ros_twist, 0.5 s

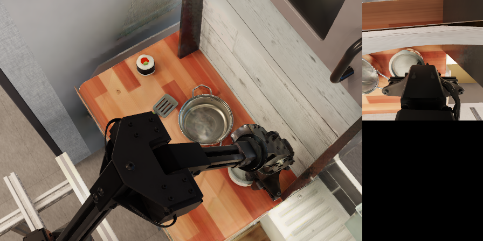R 333 -19 38, -1 0 -100, -4 -100 0, 10. Camera 115 -129 848, 19 31 -93, 85 -52 0

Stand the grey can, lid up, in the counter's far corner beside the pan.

twist: {linear: {x: 0.003, y: -0.001, z: 0.002}, angular: {x: 0.00, y: -0.01, z: 0.00}}
gripper: {position: 0.023}
